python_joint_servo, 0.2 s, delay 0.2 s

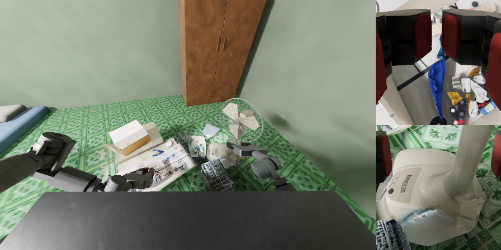R joints 102 -90 73 85 -14 -52 -157, 693 -422 153, 73 -2 -68, -2 -100 2, 106. L joints -144 -66 31 103 -2 -73 66, 496 332 68, 61 -3 -79, -10 -99 -4, 17. Torso joints 266. Base. Camera 134 -1 952, 71 1 -70, 0 -100 -1
right.servo_j([1.782, -1.567, 1.266, 1.477, -0.241, -0.907, -2.746])
right.gripper.move(0.106)
left.servo_j([-2.509, -1.151, 0.535, 1.791, -0.032, -1.270, 1.148])
left.gripper.move(0.017)
torso.move(0.266)
base.move(0.000, 0.000, 0.000)

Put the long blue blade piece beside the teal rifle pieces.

left.servo_j([-2.483, -1.162, 0.537, 1.748, -0.010, -1.254, 1.140])
left.gripper.move(0.027)
